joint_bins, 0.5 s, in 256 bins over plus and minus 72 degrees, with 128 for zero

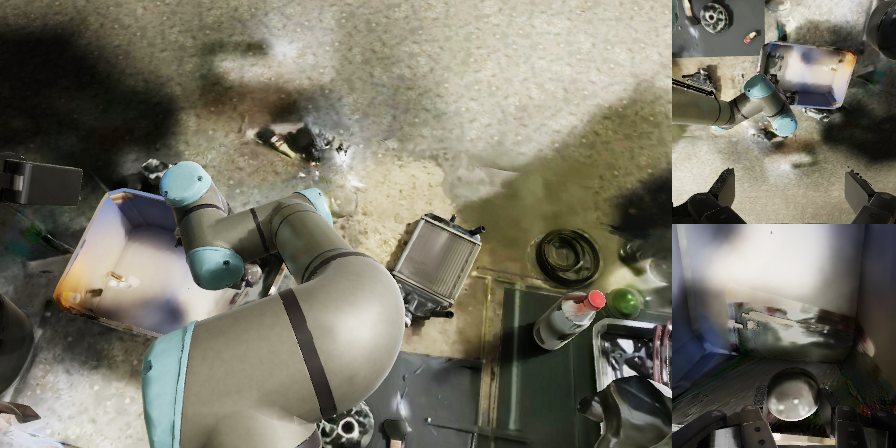R joints 122 -21 67 -129 -99 129, 573 234 152, -3 -21 -98, 99 -10 0, 45. L joints 72 -126 111 -103 -81 -15, 379 286 813, 47 2 -88, -1 100 1, 88. Camera 182 -8 1219, 44 8 -89, 18 -98 0

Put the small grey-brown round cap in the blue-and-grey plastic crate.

129 141 121 122 128 128 12 128 128 128 128 128 128 255
